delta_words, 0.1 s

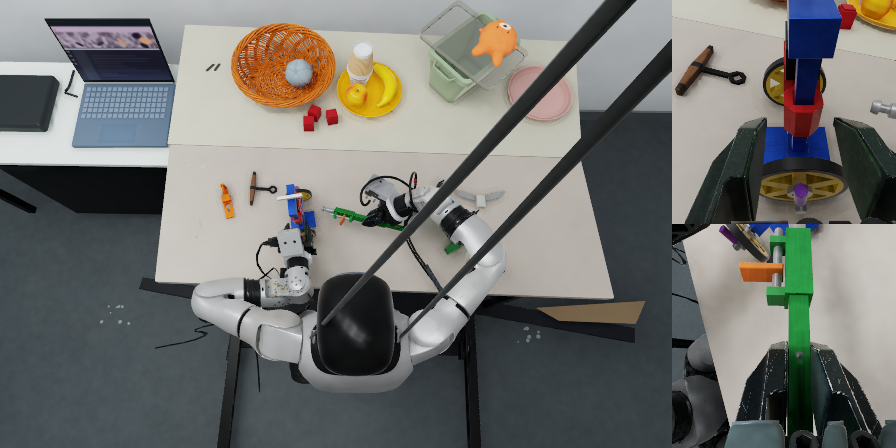R 81 956 320, -68 73 -8, 40 45 80, 11. L -86 957 308, -6 34 94, 99 -13 11, 39. Camera 1046, 1 95 31, 100 -1 0

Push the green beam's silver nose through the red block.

R right 0 close 11 L down 2 away 7 tipaway 0
